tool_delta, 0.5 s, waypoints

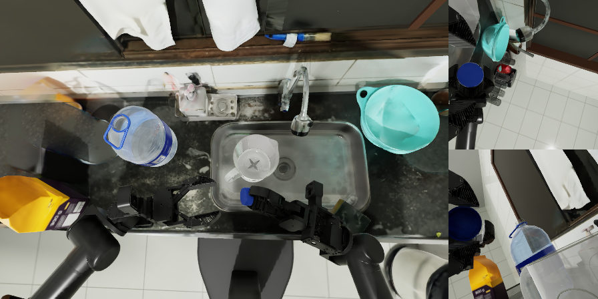R 15 635 5, -89 -21 42, -36 88 -32, 46. L -72 601 -2, 98 -1 18, 17 -31 -93, 72. Camera 944, -8 98 20, 100 8 0

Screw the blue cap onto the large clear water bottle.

R487497510504500504454 L499505506496500501501
